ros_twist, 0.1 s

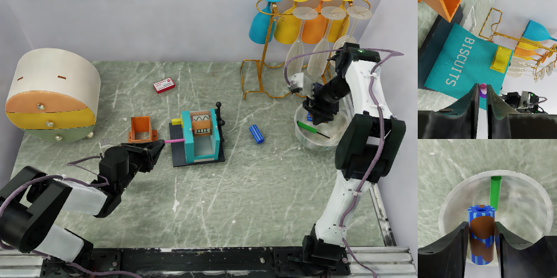R 395 -352 143, 10 36 -93, 98 -20 2, 28. L 319 114 110, 89 -34 -31, 34 4 94, 7. Camera -180 3 960, 52 -4 -85, -2 -100 3

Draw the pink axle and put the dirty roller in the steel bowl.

right_twist: {linear: {x: 0.008, y: -0.022, z: -0.004}, angular: {x: 0.00, y: 0.00, z: 0.00}}
right_gripper: {position: 0.000}
left_twist: {linear: {x: 0.000, y: 0.000, z: 0.000}, angular: {x: 0.00, y: 0.00, z: 0.00}}
left_gripper: {position: 0.000}
